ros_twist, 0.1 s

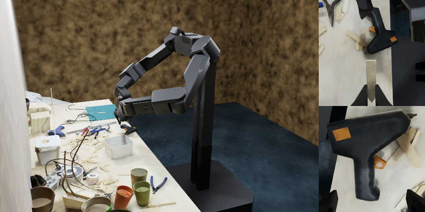R 521 -63 58, 2 1 -100, 92 38 2, 74. L 543 98 138, -12 -64 -76, -97 -8 22, 8. Base. Camera 889 1646 795, -31 -89 -34, -94 33 0

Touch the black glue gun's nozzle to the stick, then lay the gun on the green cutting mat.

right_twist: {linear: {x: -0.023, y: -0.003, z: -0.096}, angular: {x: -0.02, y: 0.06, z: 0.00}}
right_gripper: {position: 0.073}
left_twist: {linear: {x: 0.029, y: 0.005, z: 0.014}, angular: {x: -0.14, y: -0.01, z: 0.10}}
left_gripper: {position: 0.004}
cmd_vel: {linear: {x: 0.000, y: 0.000}, angular: {z: 0.00}}
